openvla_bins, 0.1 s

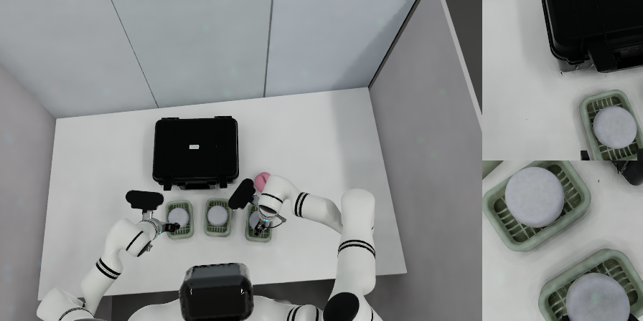R 76 202 1275, 0 36 93, 59 -76 29, 61. L -236 198 1223, 4 8 100, 99 12 -5, 61. Camera 1322, -1 -35 -94

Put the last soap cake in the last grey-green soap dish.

128 128 129 128 128 128 224 128 128 128 128 128 128 255
